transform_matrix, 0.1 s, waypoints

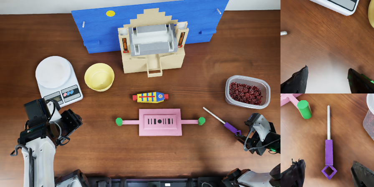R 190 -322 54, 47 55 -69, 75 -66 -2, 56. L 220 288 77, 38 -14 -91, 57 -74 35, 58. Camera 29 38 895, 35 1 -94, -1 -100 -1
right matrix: 0.466 0.748 0.474 0.190 0.505 -0.664 0.551 -0.322 0.727 -0.017 -0.687 0.054; gripper: 0.056
left matrix: 0.725 0.574 0.381 0.220 0.659 -0.739 -0.140 0.288 0.201 0.353 -0.914 0.077; gripper: 0.058

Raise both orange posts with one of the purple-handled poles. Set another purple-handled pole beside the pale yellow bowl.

right matrix: 0.440 0.754 0.488 0.194 0.519 -0.657 0.547 -0.322 0.733 0.013 -0.680 0.055
left matrix: 0.227 0.939 0.258 0.204 0.973 -0.233 -0.010 0.352 0.051 0.253 -0.966 0.085
